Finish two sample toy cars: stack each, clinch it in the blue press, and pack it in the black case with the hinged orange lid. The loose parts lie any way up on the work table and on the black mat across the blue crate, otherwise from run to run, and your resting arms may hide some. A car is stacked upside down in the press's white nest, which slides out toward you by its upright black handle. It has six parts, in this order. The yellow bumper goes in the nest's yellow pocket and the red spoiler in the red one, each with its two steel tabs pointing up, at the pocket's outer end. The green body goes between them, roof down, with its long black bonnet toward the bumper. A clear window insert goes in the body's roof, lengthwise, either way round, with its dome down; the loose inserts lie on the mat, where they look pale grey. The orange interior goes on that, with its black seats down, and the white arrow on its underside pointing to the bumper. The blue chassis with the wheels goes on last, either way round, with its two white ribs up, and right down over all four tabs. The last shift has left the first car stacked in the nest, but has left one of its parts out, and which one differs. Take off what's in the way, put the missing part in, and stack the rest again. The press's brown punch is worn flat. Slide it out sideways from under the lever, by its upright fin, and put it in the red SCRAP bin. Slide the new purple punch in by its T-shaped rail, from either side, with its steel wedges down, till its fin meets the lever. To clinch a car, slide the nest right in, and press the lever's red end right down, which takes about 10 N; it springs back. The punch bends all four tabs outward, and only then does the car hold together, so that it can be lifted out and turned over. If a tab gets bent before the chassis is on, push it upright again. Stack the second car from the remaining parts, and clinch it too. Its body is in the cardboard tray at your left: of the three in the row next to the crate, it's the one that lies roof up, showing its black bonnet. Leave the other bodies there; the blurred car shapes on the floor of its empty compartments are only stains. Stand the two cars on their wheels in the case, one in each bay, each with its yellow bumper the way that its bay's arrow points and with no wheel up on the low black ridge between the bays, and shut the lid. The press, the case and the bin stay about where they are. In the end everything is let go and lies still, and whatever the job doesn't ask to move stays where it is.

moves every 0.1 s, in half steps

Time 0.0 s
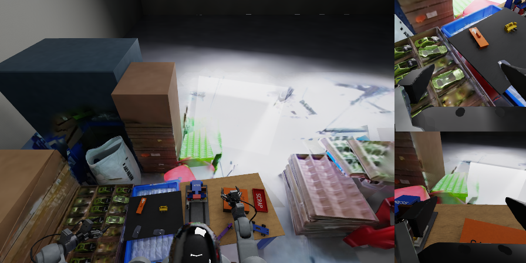C545 R556792402488528595599500512099e569784240 L358794345539560570587500451099e388754224

R508494488497496496500 L523506507499504502500
R513488477495492493500 L544512515499508502500
R526476464493486488500e591470482 L581520526496514503460e491484496
R532472453490482484500e611458478 L602524533496518505460e486480498
R542464440486478478500 L621526534496524505460
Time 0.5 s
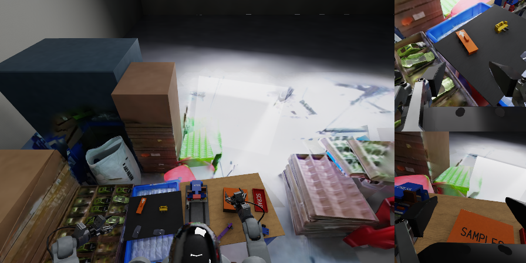C545 R561788393480537591597492524099e586777236 L375799351545562564582501442063e387753225

R542458431484474479500 L626526539496524505472
R549452430485474475500 L627524541496524505483
R552454430485474475500e619398473 L627520541497524505493
R550456429485472475500e613384472 L625522540497524505500
R552460430484472474500 L628522539497524505500
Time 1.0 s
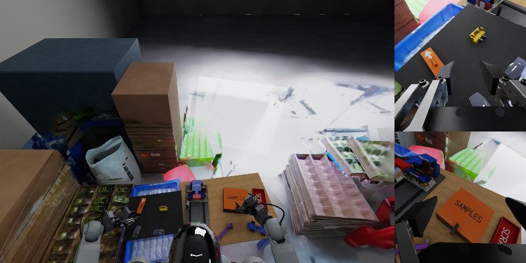C545 R572778374467556576584480550099e613755230 L407806361554567551568502427041e382754234

R551460431484474474500 L625522540495524506500
R553458432485476475500 L625522540496524505500
R552458430485474475500e545398480 L622522541497524505500
R553458432484474474500e539404483 L621528539497524505500
R550462438484476477500 L620528540497522505500
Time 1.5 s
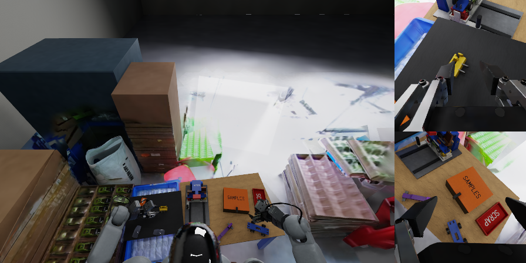C545 R583768355464574557563474573099e625732225 L439814371559572536551502414041e379758255

R548464447487480480500 L619530539496522505500e515536603
R540472459490484484500 L619534539496522505500e529540605
R531476468493488488500 L613538541496522505500
R523484476494490490500e509456491 L598538532496518503500
R519486480495492491500e509450491 L576536528496514503500
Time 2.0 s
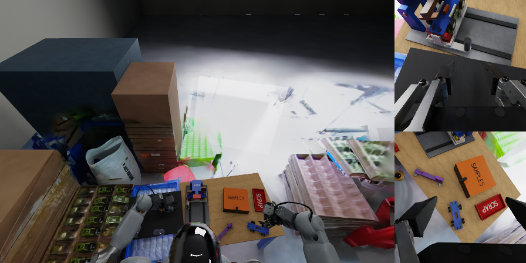C545 R591762345466582546550474583099e627723224 L468823380562575523534501406041e387768278

R514494489498496495500 L553532519496510503500
R505498498 L540526517498508504500
L518516509
Re502482496 L507504503
Re502482496
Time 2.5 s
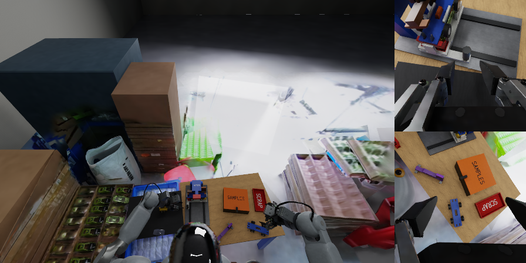C545 R592761344466583545548474583099e628719223 L475827382562577519529500404041e392771286

hold
hold
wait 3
R486506511500492496500 L512512503
R473512520502482492500 L524524505
R454522531502470486460 L529530505
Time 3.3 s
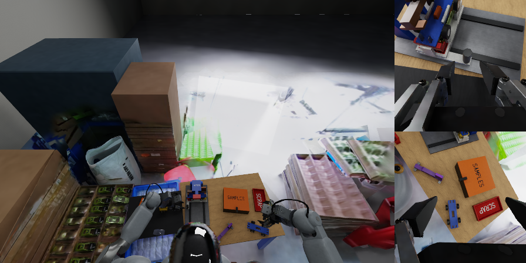C545 R588763348467584544539470587094e631716229 L478830383562577519529500404041e394772287

R441530540502462483460e543458585 L526530506499500502500
R429532546502456481470e544452608 L521526508
R430532548501456479489 L520522505
R430530548501456479500 L513520506
R429530550503456479500 L512516503
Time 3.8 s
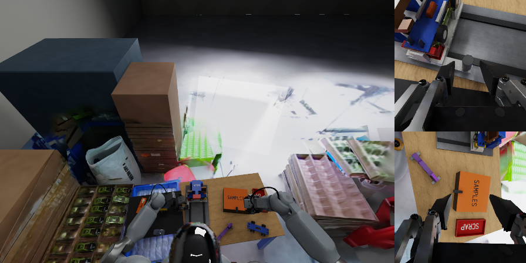C545 R570770361467588533496464593059e640705258 L483836384561577518529500404041e398775289

R429530550503456479500 L507512503
R429530550504454478500 L507510503
R431528551504456478500 L505506504
R433528552501456479500
R432530554503456479500
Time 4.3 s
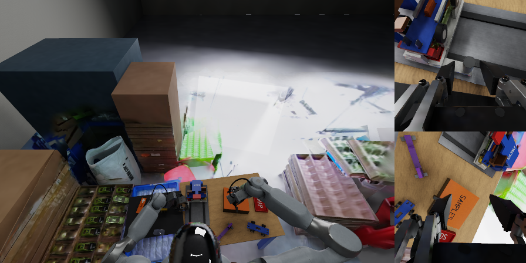C545 R551776375473593524452465580059e635696294 L484838385561577518529500404041e399775290

R435532555504456478500
R435532553504456478500e435464622
R436532554504458478500e425464615
R439532557504458478500
R438532559504458478500
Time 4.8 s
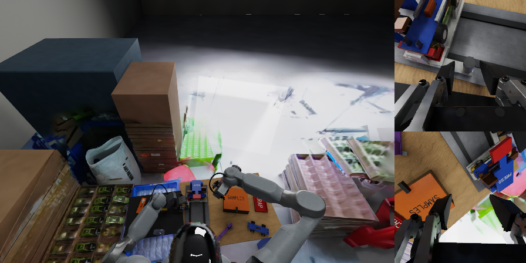C545 R532784388483597519418475551059e617690324 L484838385561577518529500404041e399775290

R439538557504458478500
R442540556504458478500
R444546555504458478500
R446548556504458478500
R460546545502466481500
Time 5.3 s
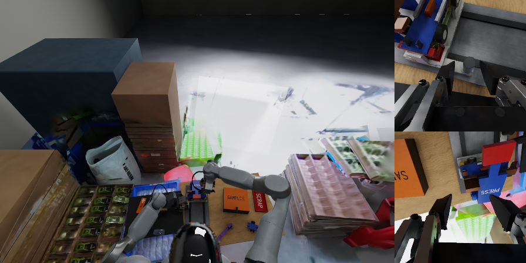C545 R516795401494598518401492513059e593690343 L484838385561577518529500404041e399775290

R474540536502474486500
R484534528503480488500
R486530520503484490500e458504518 Le507506495
R495518511501492494500 L500500500500500500468e507506495
R505506507 L500500496500500500468
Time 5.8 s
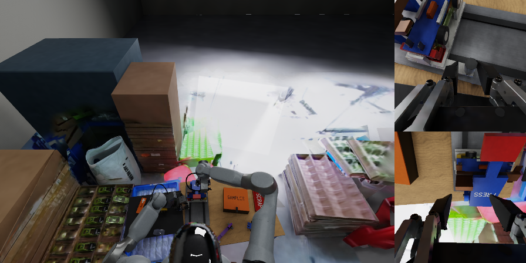C545 R511802406499598519400500498059e582692348 L484838385561577518529500404023e400776289

R507500503 L498502495500500500479
R505500503 L497502501500500500492
R504500502 L497500501500500500492
R504500502 L497502501500500500492
R504500502 L497502501
R505500503 L495500502
R504500502 L495500502
L497502501
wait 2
L497500501
L497500501
R505520503 L496502480
R510540507502502501500 L497502461
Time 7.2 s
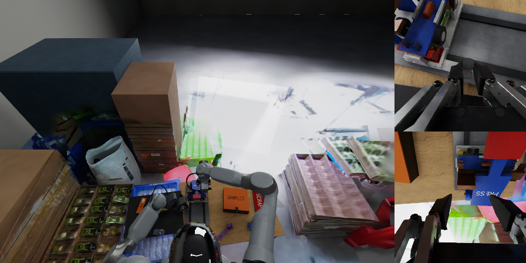C545 R512804408500598521400500498059e582693348 L484838383561577518528500404017e399776287

R509552504 L499500437
R505548503498504499500 L499500428
R502538505 L499500424
R498530504 L500500422
R500522504 L500500422
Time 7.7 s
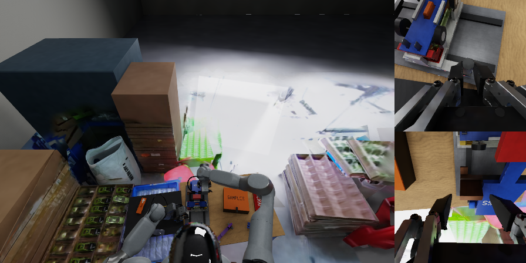C545 R514813409500598520400500500059e580699349 L485838365561577518528500404017e394775273

R498518504 L499500424e488494432
R499510502 L499500428e491494436
R499506497 L499500433
L500500445
L500500453
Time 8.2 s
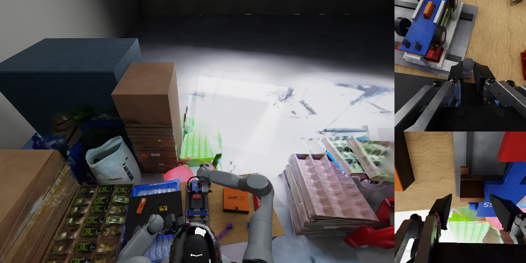C545 R514815409500598520400500500059e580700350 L485838350561577519528500404017e392773260

L498500463
L500500469
Re507510499 L498500477
Re507510499 L499500479
R500500500499500502467 L497500488
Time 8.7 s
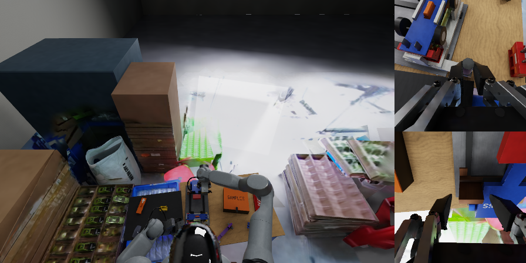C545 R514816409500598520400500500054e580701349 L485838345561577519529500404017e390771255

R502498501500500500467 L499500493
R500498500500500500478 L499500493e504502491
R500498500500500500491 L499500493
R500498500500500500491 L499500493
R500498500500500500491 L499500493
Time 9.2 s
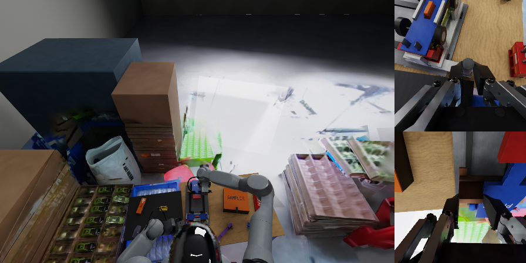C545 R514815409500598520400500500036e580701349 L485838345561577519529501404017e391772255

L499500493
L499500493
L499500493
L499500493
L499500493
L499500493
L499500493
L499500493
L499500493500500500523
L499500493500500500523
L498500495499500502517
L496500498499500502505
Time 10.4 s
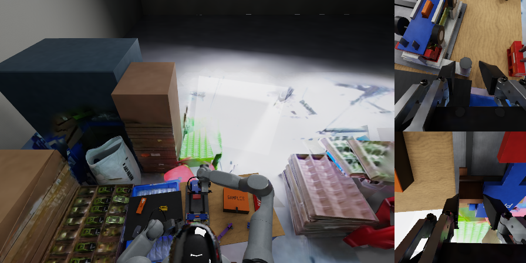C545 R514815409500598520400500500036e581701349 L485838344561577519529501404039e391771254

hold
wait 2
R516500499 L487486494
R533500500 L477472493
R562500501 L465452499501504498500
R581500502 L462438501500508496500
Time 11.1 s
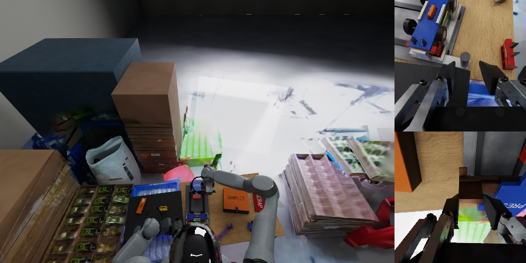C545 R522815409500598520400500500036e587700347 L480831343562577517527500404040e387768256

R611500500 L484444543503516495522
R624500500 L514456576502522492522
R625498498504518497490e560470462 L531472588502522492515
R614494493505536494490e543470470 L540490579501520494500
R605492489506544492490 L538502559500516496500
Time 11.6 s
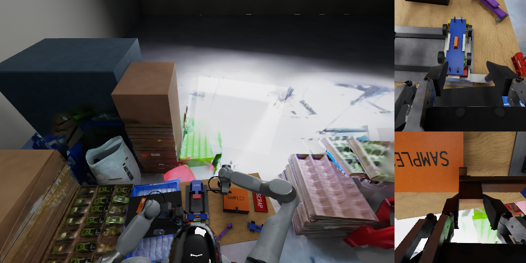C545 R553814409506597523402502517036e603695338 L486822359569572505508500400061e390771276

R608494488506550492490 L535506543500512496500
R606494482506550492490 L528510525500510496500
R604492483508548493490 L524510514499508497500
R605494480508550493490 L513510506
R606496478506550492490 L505504503
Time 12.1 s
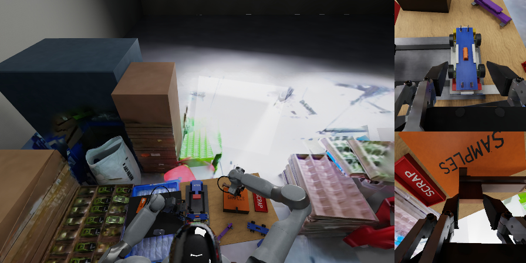C545 R581812405524595522421506561036e613695330 L492823364571571500501500400061e395774285

R605496475506550492490e522492477
R605496475507550490490e519492478 Le489490504
R611498473507550490490 Le487488505
R608502470506552492490
R607510463507552490490
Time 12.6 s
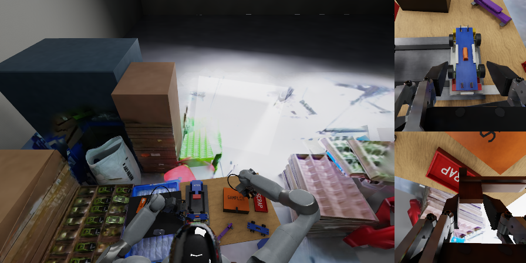C545 R608812398539591513457506590036e619695324 L492824364571571500500499400061e394772286

R604514459507550490490
R592534451506550492490
R582546449506552492490
R541558457505542494490e489528513
R508558475505534494490e478530527
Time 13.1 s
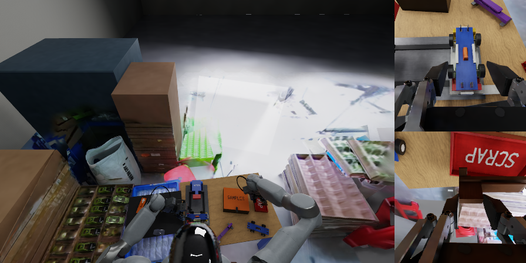C545 R625822386547588499500501600036e621701322 L492824364571571500500499400061e393772286

R488548488503524493490 Le490492502
R486538493503518495490 Le489490504
R491518500502510496490
R498504504
R505498504
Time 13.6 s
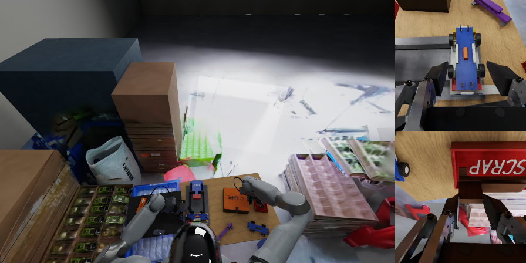C545 R622828384549587494511501599036e617705327 L492824364571571500500499400061e392771286

R505498503
R503500504
hold
R503498504
R504498502
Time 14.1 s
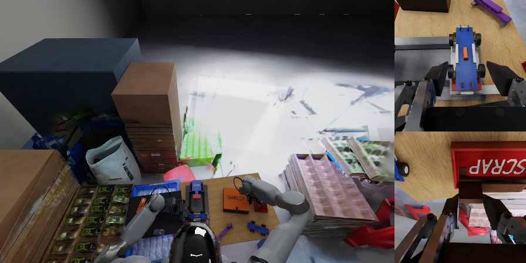C545 R622828384549587494511500599036e616705327 L492824364571571500500499400061e392771286

R503498504
Re504506495
R503498504e505508494
Re508510493
hold
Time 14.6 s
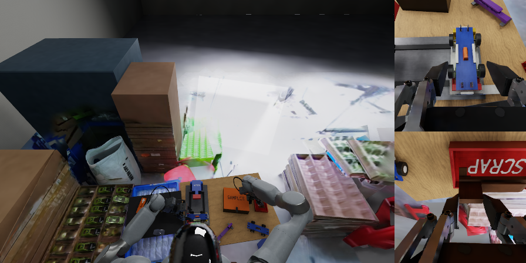C545 R622828385549587495510500599036e616705327 L492824364571571500500499400061e393771287

hold
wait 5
R513506502502500501490 L513514500502498501500
R523514502 L529528500501496503500
R520520501 L537534493
R508524502 L531532495
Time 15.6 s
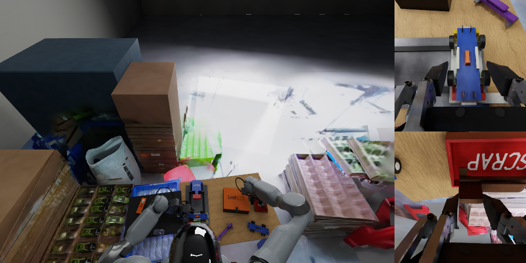C545 R627831385550587495511499599036e617707326 L497828365570571502502500400061e396773287

R499524502 L523528498
R496522503e487500514 L521522499
R496518505e486494515 L514516498
R502510505 L512514497
R501504503 L507508499500500500468
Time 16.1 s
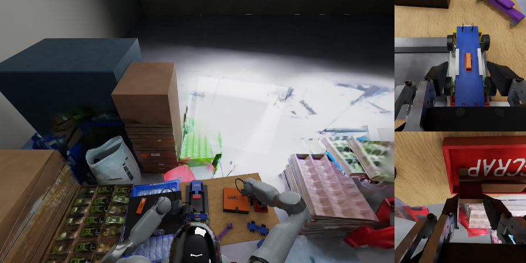C545 R627835385550587495511499599036e615708328 L500833365570571502502500400057e399775288

R497502501 L505502498500500500468
R496502500 L503500499500500500478
R496502500 L503502499500500500491
R497502501 L503502499500500500491
L503500499500500500490
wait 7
R498500499500500500514
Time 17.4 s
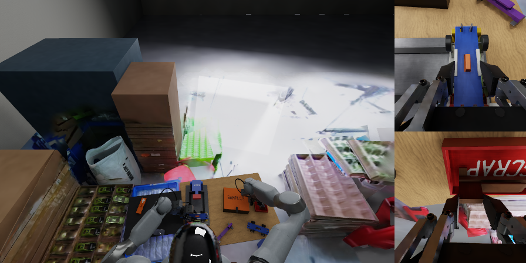C545 R626835385549587495511499599037e615708329 L501833365570571502502500400040e399776288

R500500500500500500514
R500500500500500500511
hold
hold
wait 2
R491486500 L500486500
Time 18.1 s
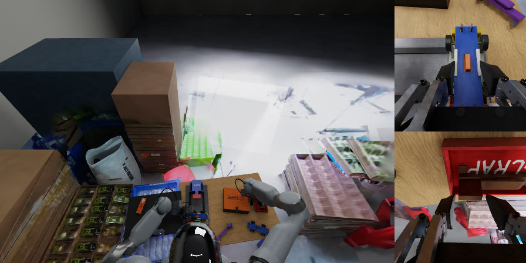C545 R626835385549587495511499599048e615707328 L501833365570572502502500400040e399776287

R483472503 L500470500
R470450503501502503500 L495442502502494496490
R462438500502502505500 L491422505503488493490
R446440483504504515509 L471416504504474487490
R438444463503510521509e498398490 L454412502505462480490
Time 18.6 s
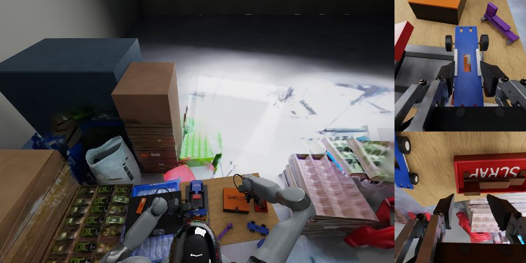C545 R615823383541591495515499599053e616695327 L497817366574566514518500402040e395774279

R440452449504510524507 L430426502504456482490
R437466441508512530500 L421434502503456484490
R440482431509514533500 L408450502502454487490
R438488435511514532500e555486418 L403460504501452489490
R439492437513516533500e553496412 L398472504497452492490
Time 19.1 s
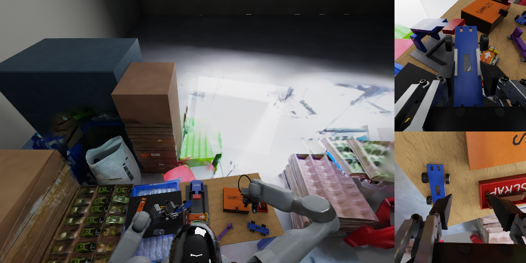C545 R599817369514599500528496596058e627685310 L473804368568557546559496419040e392771249

R444496442513514533500 L396478503496452494490
R447502443513516533500 L394488504497452496490
R446502447516516532500 L394496504496452498490
R448502451516518532500e537536391 L391506505493452501490e527492444
R447504452516518532500e529542390 L390512507492452503490e515488460
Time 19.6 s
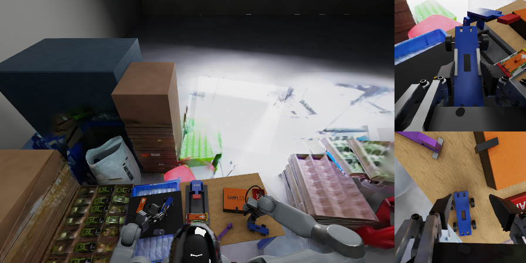C545 R587817357486598515545493589058e638694283 L444804369541559569588492454040e400769230

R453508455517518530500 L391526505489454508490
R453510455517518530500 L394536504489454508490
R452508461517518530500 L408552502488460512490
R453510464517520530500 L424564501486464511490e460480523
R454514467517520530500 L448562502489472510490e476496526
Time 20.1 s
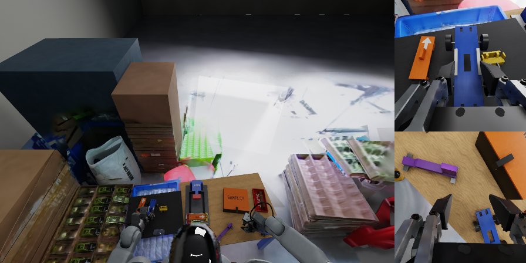C545 R575820347465587534561493579058e639710253 L419817370507569572600498493040e394763229

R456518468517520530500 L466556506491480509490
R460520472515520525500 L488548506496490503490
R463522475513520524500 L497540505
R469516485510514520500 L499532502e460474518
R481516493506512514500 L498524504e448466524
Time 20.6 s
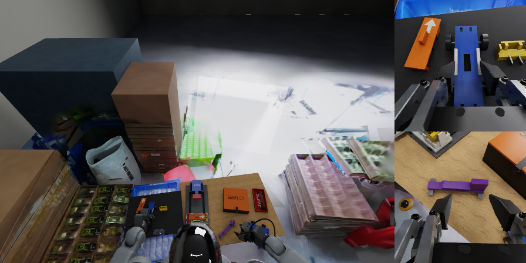C545 R566824342455573551573499568058e634719236 L416827371501571571600500500040e391763232

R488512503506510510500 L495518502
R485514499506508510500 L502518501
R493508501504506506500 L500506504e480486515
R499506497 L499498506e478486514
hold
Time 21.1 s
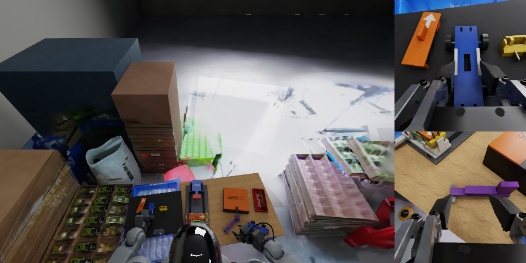C545 R564826342453569555577500564058e632723234 L416830370500571570600500499040e387760235

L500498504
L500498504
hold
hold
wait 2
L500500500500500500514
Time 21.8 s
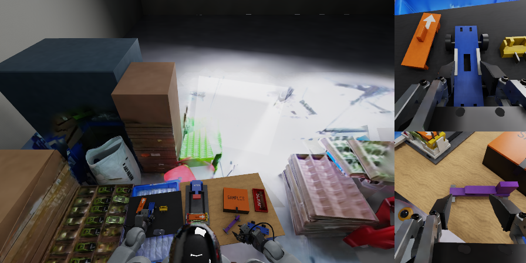C545 R564826343453569556577500564058e632723234 L416830371500571570600500499041e386760235

L500500500500500500514
L500500500500500500511
hold
hold
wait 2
R512500508 L500480487
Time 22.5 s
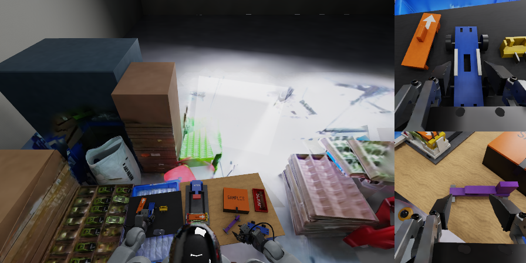C545 R564826343453569556577501564058e632723234 L416829370500571570600500500053e386758234

R522498515 L500462473
R534494525 L492442447498506499500e451412468
R542492532498498499500 L484432428498510499500e439370457
R551492536 L462448413497516501493
R555494538 L455476396495518497493
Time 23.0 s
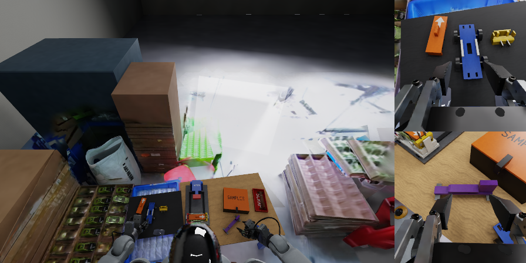C545 R573825349453569554577502564058e634722238 L411817354508572569600498491049e378735223

R543498534499500497500 L433500394493518501495
R534502532 L430512397496516500500e528406429
R517506524 L433524414495512502500
R509512518 L444530428493508501500
R502508510 L463526458497506501500
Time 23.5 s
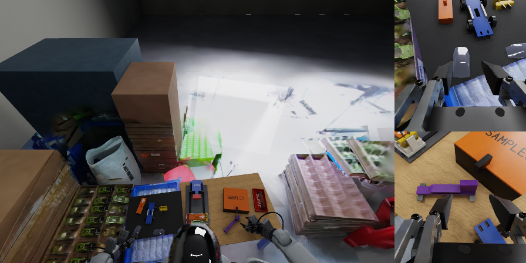C545 R579826356454570554577501564058e636722243 L398820334518574565597497477047e382716209

R500502504 L475530470497504501500
L490520484
L494510490
L500502496
hold
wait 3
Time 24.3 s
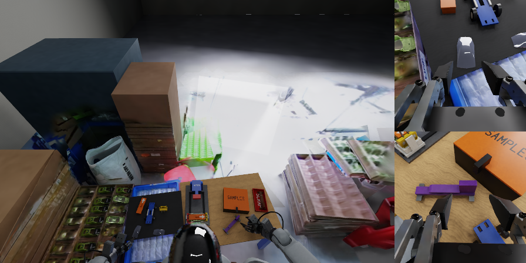C545 R579826356454570554577501564058e636723244 L395823331519574564597497476047e382715209

hold
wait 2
R490514511 L503516512502500501500
R479528521 L507534523506498501500
R480534524 L508536530506498501500
R481534522 L505536527
